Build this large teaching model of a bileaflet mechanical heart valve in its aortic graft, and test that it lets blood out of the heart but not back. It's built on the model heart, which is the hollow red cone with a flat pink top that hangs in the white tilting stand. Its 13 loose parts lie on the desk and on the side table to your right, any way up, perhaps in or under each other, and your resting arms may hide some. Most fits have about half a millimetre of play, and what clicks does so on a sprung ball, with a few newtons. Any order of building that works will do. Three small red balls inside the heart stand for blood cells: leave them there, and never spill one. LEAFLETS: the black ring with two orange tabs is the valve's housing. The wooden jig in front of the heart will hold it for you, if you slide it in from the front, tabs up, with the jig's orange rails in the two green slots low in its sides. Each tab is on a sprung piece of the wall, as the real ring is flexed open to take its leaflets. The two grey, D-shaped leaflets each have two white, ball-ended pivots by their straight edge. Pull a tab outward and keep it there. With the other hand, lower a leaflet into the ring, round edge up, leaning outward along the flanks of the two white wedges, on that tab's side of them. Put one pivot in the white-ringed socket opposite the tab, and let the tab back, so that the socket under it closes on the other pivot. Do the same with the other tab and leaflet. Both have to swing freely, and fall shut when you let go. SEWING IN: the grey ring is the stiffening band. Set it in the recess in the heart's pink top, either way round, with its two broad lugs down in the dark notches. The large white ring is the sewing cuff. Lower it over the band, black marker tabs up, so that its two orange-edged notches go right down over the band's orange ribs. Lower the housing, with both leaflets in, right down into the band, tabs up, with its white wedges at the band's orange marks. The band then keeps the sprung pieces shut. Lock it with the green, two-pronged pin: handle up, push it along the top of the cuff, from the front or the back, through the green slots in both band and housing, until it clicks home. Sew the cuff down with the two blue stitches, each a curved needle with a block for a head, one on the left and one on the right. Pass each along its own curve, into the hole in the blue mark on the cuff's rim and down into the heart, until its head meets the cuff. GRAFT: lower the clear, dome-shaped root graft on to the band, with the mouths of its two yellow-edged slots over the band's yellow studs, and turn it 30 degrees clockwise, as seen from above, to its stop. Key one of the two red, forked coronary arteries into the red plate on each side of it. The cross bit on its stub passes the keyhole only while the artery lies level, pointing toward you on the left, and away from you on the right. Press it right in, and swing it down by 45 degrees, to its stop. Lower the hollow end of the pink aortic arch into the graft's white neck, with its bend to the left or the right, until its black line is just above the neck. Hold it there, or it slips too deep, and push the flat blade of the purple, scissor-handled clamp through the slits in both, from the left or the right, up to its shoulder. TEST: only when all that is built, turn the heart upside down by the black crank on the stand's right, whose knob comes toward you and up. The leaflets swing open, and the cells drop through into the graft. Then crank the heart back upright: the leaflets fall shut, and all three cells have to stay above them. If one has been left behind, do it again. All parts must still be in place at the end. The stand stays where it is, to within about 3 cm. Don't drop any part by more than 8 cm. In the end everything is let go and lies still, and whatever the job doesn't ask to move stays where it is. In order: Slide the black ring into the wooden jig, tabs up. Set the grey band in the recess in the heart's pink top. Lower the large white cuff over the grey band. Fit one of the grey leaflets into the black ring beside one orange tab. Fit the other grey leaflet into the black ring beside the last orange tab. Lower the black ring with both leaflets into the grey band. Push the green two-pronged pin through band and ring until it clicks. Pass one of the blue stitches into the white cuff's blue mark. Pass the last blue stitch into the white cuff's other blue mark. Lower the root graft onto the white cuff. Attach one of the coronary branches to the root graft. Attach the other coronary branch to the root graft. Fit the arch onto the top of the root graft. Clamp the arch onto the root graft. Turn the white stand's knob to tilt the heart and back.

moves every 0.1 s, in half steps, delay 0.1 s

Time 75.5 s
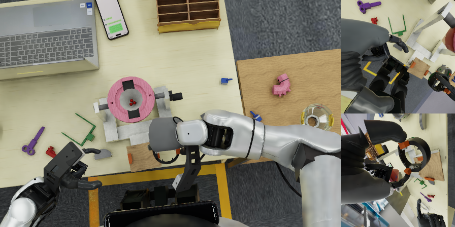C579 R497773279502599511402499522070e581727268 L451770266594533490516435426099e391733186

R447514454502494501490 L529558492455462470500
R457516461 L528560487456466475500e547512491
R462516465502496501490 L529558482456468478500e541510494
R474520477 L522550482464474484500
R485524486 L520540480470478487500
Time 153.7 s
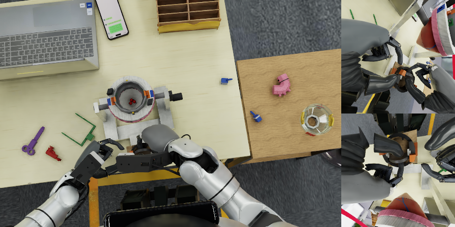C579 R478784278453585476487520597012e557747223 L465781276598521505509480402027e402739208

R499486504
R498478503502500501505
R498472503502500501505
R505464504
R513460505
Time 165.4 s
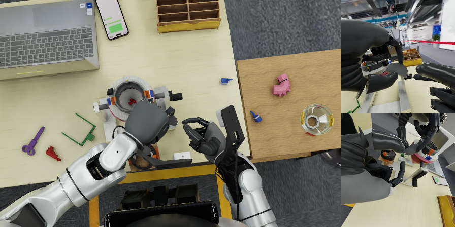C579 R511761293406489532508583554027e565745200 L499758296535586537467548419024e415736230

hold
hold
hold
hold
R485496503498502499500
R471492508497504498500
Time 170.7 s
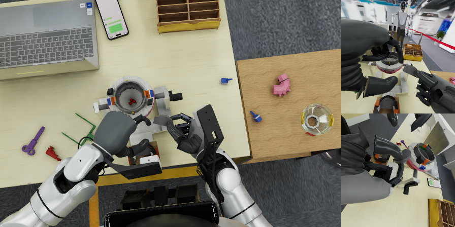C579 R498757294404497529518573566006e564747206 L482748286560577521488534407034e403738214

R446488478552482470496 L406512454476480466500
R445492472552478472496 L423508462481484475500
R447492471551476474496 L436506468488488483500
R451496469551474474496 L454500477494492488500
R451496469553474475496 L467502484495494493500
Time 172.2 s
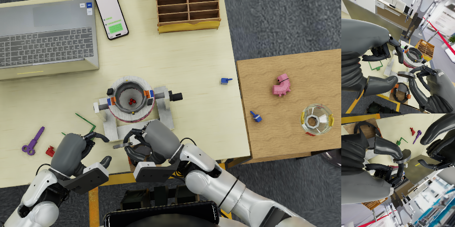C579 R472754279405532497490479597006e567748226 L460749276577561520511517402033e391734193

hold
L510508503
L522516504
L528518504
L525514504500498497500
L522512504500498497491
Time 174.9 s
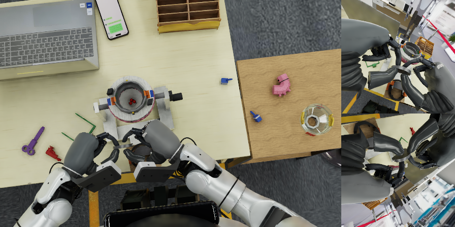C579 R472754279405532497489478597018e567748226 L466754277578560519511516402005e397737195

hold
R500500500
R499500502
R506496505
R513492505
R521486506
R522484507
R528482507
R532480507
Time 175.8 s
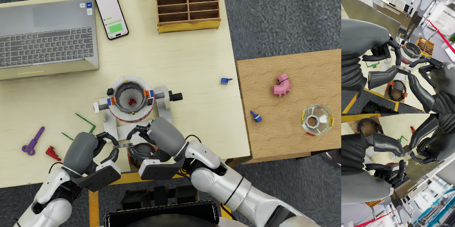C579 R475751280405532496489478597018e570747227 L466754277578560519512517402005e397737195

R528484507
R522488504
R512494501
R504498501
hold
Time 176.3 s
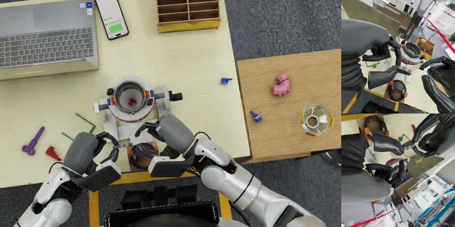C579 R480748281405532497489478597018e575747227 L466754277578560519512517402005e397737195

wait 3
R504516501497498500500 L504512498502498504498
R509532502496496499500 L508522496501496508498
R529556508491494495509 L523540487500496516498
R547570511488492496509 L531552483506494522498
R571578513484492495512 L541558474507494526498
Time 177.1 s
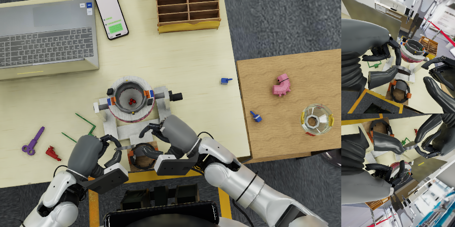C579 R484755281406532491485484597023e577747227 L468760276570567524513520403005e399737194

R585576508479492494510 L547558469507494526498
R565576492479496494508 L549544467508498522498
R537578476482498494505 L546534470510500520498
R504564465487498497500 L537524478509500515498
R486550466491498498500 L531518483507500508498
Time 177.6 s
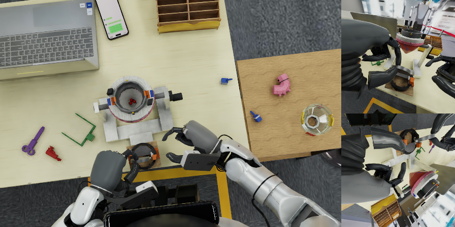C579 R499774280408533481480500598035e584745227 L478772269553578532510532406005e408739191

R479532471 L518516494
R483522479 L510516500
R491510488 L505508504
R497504495 L505500504
L503498502
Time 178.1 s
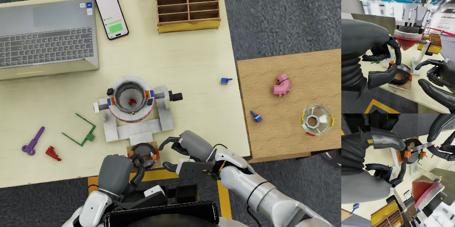C579 R496780275408533479479503598035e580746225 L481775268551579534510534406005e412740191

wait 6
R485504496498498499500
R472508493
R471508495
R475506496
R480504497500498500492
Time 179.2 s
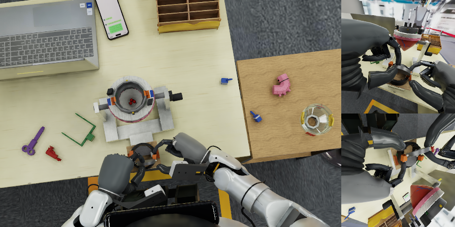C579 R490783273408533478478504598035e576747226 L481775268551579534509534406005e412740192

R483504499500498500492
R492502501
hold
hold
hold
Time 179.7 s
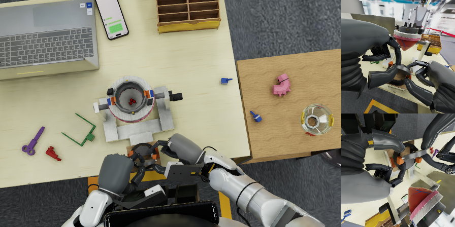C579 R488783273408533477477504597030e574747226 L481775268551579534509534406005e412740192

R499500502500500500471
R499500502500500500471
R500500497499500502492
R501500498500500500492
R500500500500500500492
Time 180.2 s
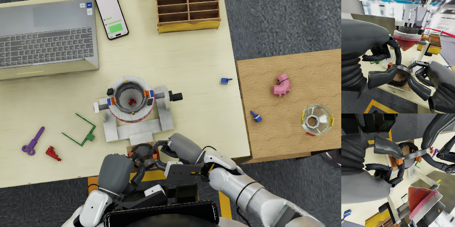C579 R488783273408533478478504597010e574747226 L481775268551579534510534407005e412740192

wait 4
R504500501
R508500503
R509500505
R509500505
R511500506
R509500505
R506500505
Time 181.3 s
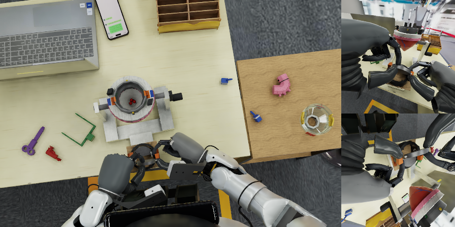C579 R490783273408533477477504597010e575747227 L481775268551579534510534407005e412740192

R506500505
R508500503e514496511
R508500503e514496511
R505500504
R503500505
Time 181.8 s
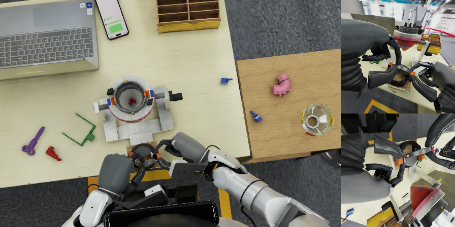C579 R491783274408533477478504597010e577747228 L481775268551579534510534407005e412740192

R500500500
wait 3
L501502498499494502498
L503504500499488502498
L504504498499486502498
L503504500499486502498
L502504501500490500498e529498482
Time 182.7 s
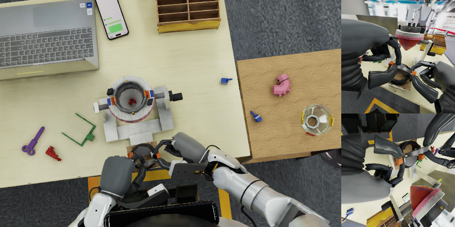C579 R491783274408533477478504597010e577747228 L482776268547580537516534407005e415740190

L500506503e523498487
L506506499
L502502501
L500500500
hold
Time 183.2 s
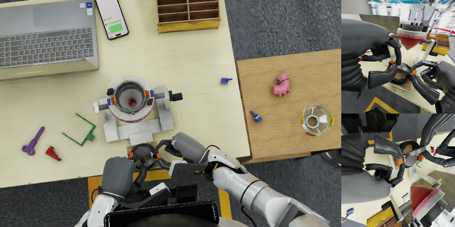C579 R491783274408533477478504597010e577747228 L482777268546580538518534408005e419740189

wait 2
Re500500500 Le492502507
L499502502497496500498
Re500500500 L498502503e493502509
L499502504497496500498
Re500500500 L499502504e498502506
L499504504
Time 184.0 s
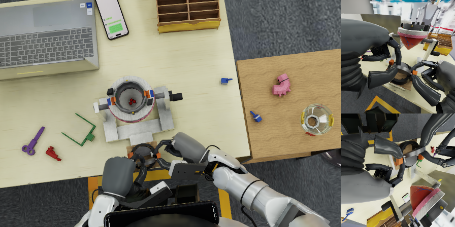C579 R491783274408533477478504597010e577747228 L482778268545581538520532408005e418740190

L499506504
Re500500500 L500504503e499502507
hold
Re500500500 Le496500505
L498502503
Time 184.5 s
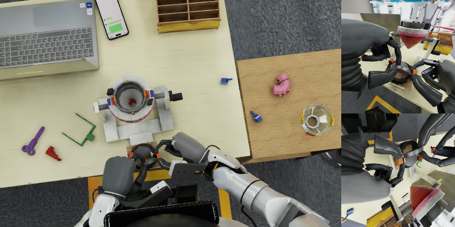C579 R491783274408533477478504597010e577747228 L482779269545581538520532408005e418740190

Re500500500 L498504503e498500506
L498506503
L499504502
Re500500500 Le499500504
L500502503
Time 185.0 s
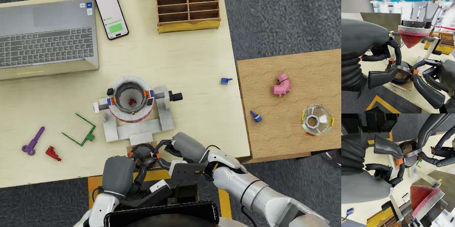C579 R491783274408533477478504597010e577747228 L482780269545581538521532408005e418740191

Re500500500 Le499500504
L499506502
L499504502
L500506503
L502506504
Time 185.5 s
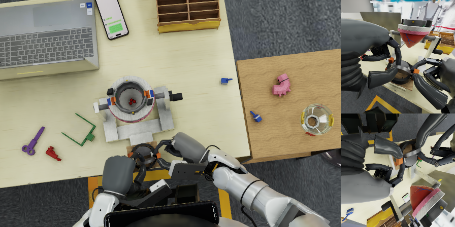C579 R491783274408533477478504597010e577747228 L481781269545581538521532408005e418740192

L502506504
L499504504
L499506504
L500504503
hold
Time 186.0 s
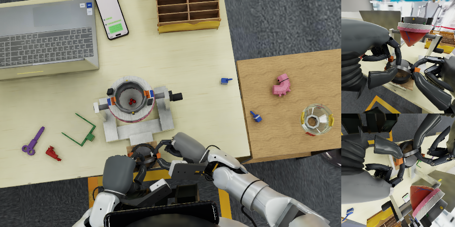C579 R491783274408533477478504597010e577747228 L481783270545581538521532408005e418741193

hold
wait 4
L499502502
L499504502
L499504502501502498498
L499504502
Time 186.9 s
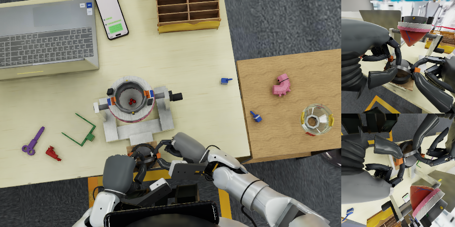C579 R491783274408533477478504597010e577747228 L481783270545581538521532408005e419741193

L498504503
L498504503501502498498
L496504502
L497502500
hold
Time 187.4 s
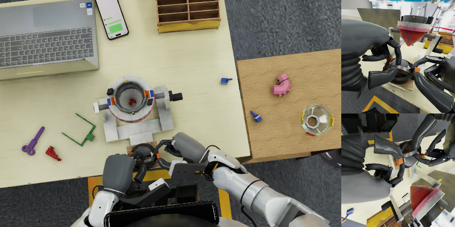C579 R491783274408533477478504597010e577747228 L481784271547580538520533408005e419741194

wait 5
L497502500
L494502501
L494502501501500498498
L494502501
L494502501
L494502501
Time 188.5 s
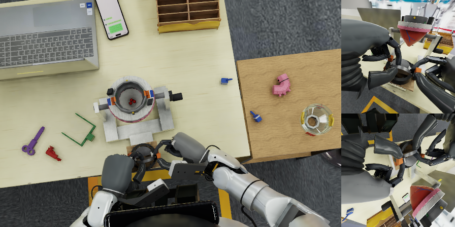C579 R491783274408533477478504597010e577747228 L481784271548579539520533408005e418741194

L493502499e505498491
L493502499e507498488
L500500500500500500498
L500500500
hold
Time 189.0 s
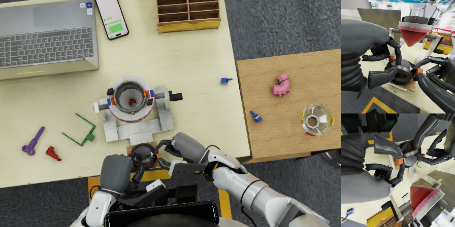C579 R491783274408533477477504597010e577747228 L480784270548579539519534408005e419741193

hold
L500500500499496502498
L499502502498494503498
hold
hold
hold
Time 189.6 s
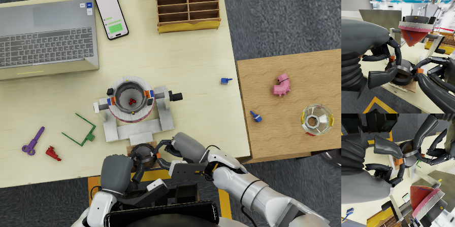C579 R491783274408533477477504597010e577747228 L480784270546580539521533408005e419740193

hold
R496500499
R493500499
R490500500
R490500500
R493500499
hold
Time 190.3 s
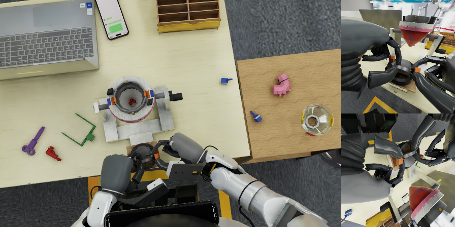C579 R489783273408533477478504597010e576747228 L480784271545580539521533408005e419740193

hold
hold
R499500502500500500514
R500500500500500500513
R504498501500500500519
R507498501499500502512
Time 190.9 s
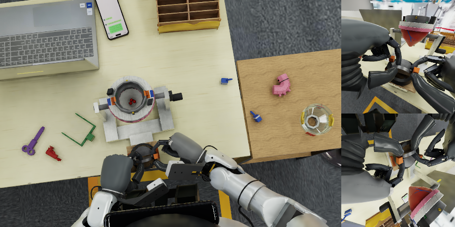C579 R489783274408533478478504597020e576747228 L480784271545580539521533408005e419740193

R518494504499500502506
R525492504
R525492504
R523494503
R514496501e518496506
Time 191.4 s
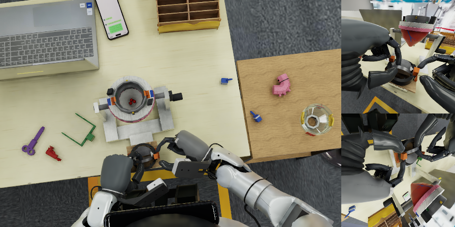C579 R494781275408533478478504597027e579746228 L480784271545580539521533408005e419740193

R505500497e511496506
hold
hold
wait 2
L500500500500500500514
L500500500500500500512
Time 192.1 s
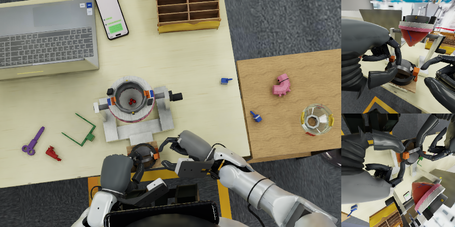C579 R495781275408532478478504597027e581746229 L480784271545580539521533408005e419740192

L500498500500500500509
L504498498
L504496495
L504494495
L502490494
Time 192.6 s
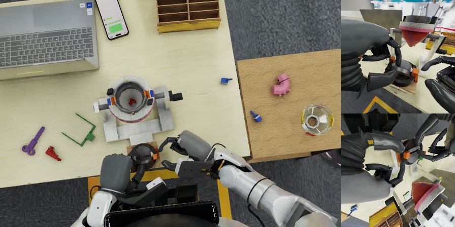C579 R495781275408532478478504597027e581746229 L479784271545580539522533408012e419740192

L502486497
L502478497501502498506
L502472497501502498506e503496480
L493464499e497494475
L491458498
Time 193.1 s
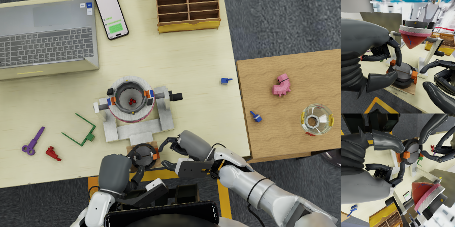C579 R495781275408532478478504597027e581746229 L479779270545580538521532408016e418740190

L486460502
L484468500
L490482500
L496492499
L499496502
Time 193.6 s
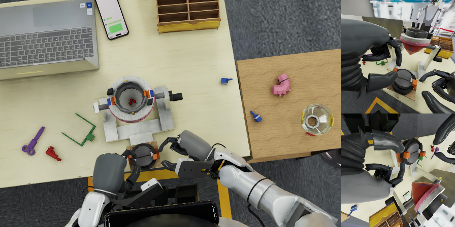C579 R495781275408532478478504597027e581746229 L477773270546580538521532408016e415739186

L500496503
L499496502
L499496502
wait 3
R497486508505494497506 L490498503497498500500
R495472513512488494506 L482498506493498502500
R491452518526478490512 L464498510488498503500
R488442516535472484510 L449496513483498502500
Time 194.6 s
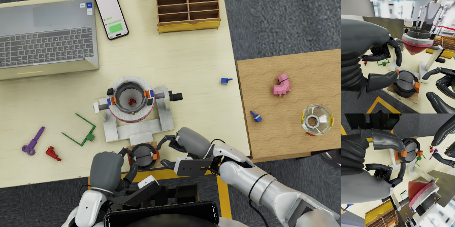C579 R494777276411537473471499596033e583745232 L474772271545582536522529407016e413739186

R487440510540468481515 L432492515479502501500
R488446499543466478512 L421490517475506503500e453492501
R489458491544466473515 L411488519475512503500e445490512
R491468488544468473512 L416486516473516499500
R493478487544470473516 L411482519476520499500
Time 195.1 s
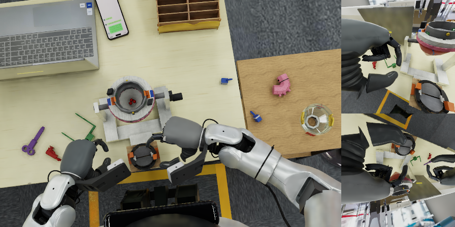C579 R491765275431565468442477578054e588739245 L455770275547588513517506402016e402737188

R493486487545470472512 L410476524478522496500
R493494487545472472517 L411470526482520491500
R493498489545474472513 L413466526486518489500
R491504493546474470518 L417460524488516486500
R485504496546474470514 L420452524491512483500
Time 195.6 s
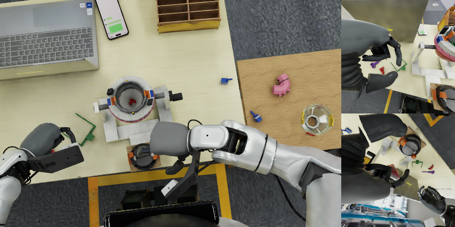C579 R489765271460590485417471548080e587733257 L434763280556582488498486401016e384731198

R480508502545474472512 L431452520495510483500
R477512507545474475508e449496526 L440454514498508486500
R475516513540476475505e446498521 L449458510499506489500
R470518515533478478500 L455462508499506489500
R476518521530482481500 L466468504499504492500
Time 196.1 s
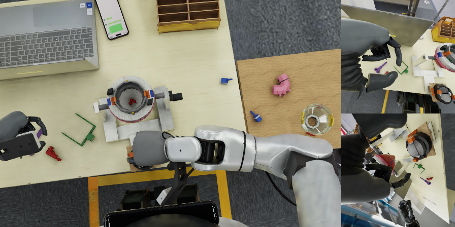C579 R485769272485597516403482517094e577730265 L419750283567571479488483402016e374724203

R479514524525486484500 L472474503499502494500
R485510519515490487500 L482482501499502494500
R489506517512492491500 L485486503501502496500
R494504511507496495500 L493494502
R496500505 L496498502
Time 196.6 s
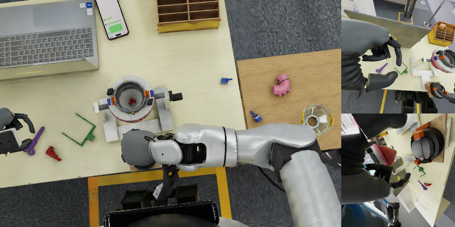C579 R481772276494595532400492505095e569726271 L414745284570567478484485402016e371721205

hold
hold
hold
R500516503
R499532502
R498538499
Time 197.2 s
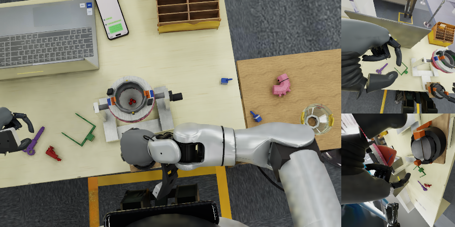C579 R481774277494595532400492505095e568726271 L414745284570567478484484402016e371721205

R500536497498502499500
R500530497498502499495
R500524497497500500495
R500516497497500500491
R502512497498500499493
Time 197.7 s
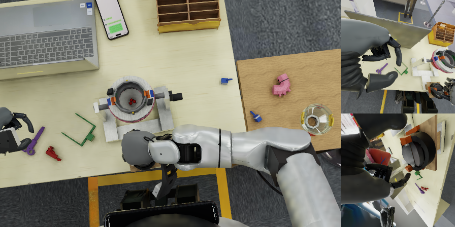C579 R481781277495595531400493506090e567728269 L414745284570567478484484402016e371721205

R500506497
hold
hold
hold
R501500498500500500460
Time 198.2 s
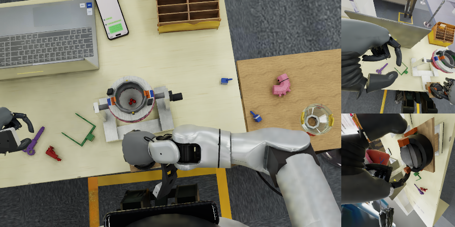C579 R481782277495595531400493506085e566729269 L414745284570567478484484402016e371721205

R501500498500500500460
R498500499502500501460
R498500499502500501460
R498500499500500500460
hold
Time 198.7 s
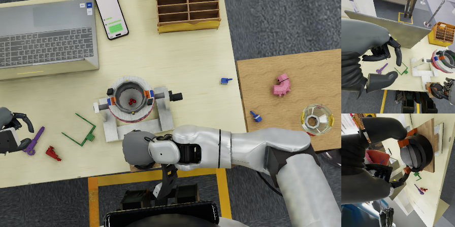C579 R481783277495595531400493506073e567729269 L414745284570567478484484402016e371721205

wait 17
R501500496502502501490
R503500492503506502490
R500500500500500500490
R500500500500500500490
R502498501
hold
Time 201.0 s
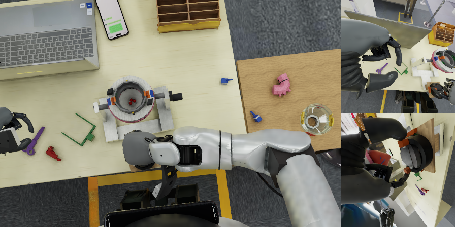C579 R481782277496595532401493508072e567729268 L414745284570567478484484402016e371721205

hold
hold
R501498496502502501490
R502500491500504503490
R502500491
R500500500500500500490
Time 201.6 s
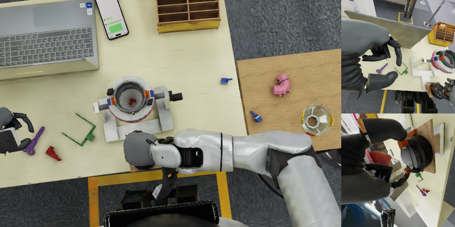C579 R482782277496594534401492510072e568730267 L414745284570567478484484402016e371721205

R500500500
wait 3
R501500496
R502502491499502502490
R502502491
R501502488
R501502486
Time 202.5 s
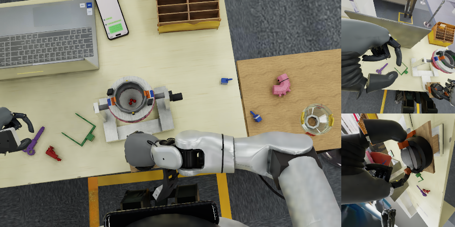C579 R482782276496594534401491511071e569730267 L414745284570567478484484402016e371721205

R500502484
R500502480
R502502478
R500500500500500500490
R500500500
